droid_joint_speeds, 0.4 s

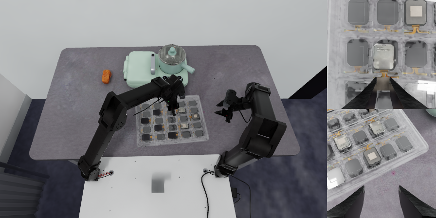R joints -23 87 62 -64 -39 -91, 280 -309 126, 24 57 -79, 92 -39 0, 43. L joints -46 133 111 -48 12 35, 337 -106 52, 4 -39 -92, -99 -11 0, 16. Camera -145 -11 916, 48 -3 -88, -3 -100 2

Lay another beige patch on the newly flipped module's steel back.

[0.00, 0.00, 0.00, 0.00, 0.00, 0.00, 0.51, 0.00, -0.01, -0.02, 0.01, 0.00, 0.00, 0.89]
